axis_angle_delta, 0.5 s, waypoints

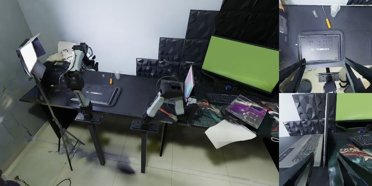R 238 -553 111, 100 -3 -6, -4 -100 -6, 58. L 273 269 297, 43 -3 -90, -1 -100 2, 98. Camera -744 -327 959, 76 14 -64, 18 -98 0

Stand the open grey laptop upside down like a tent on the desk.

right position: 5.3 -0.1 -0.8; rotation: 0.98 0.19 0.03 0.8; gripper: 4.7
left position: 0.0 0.0 0.0
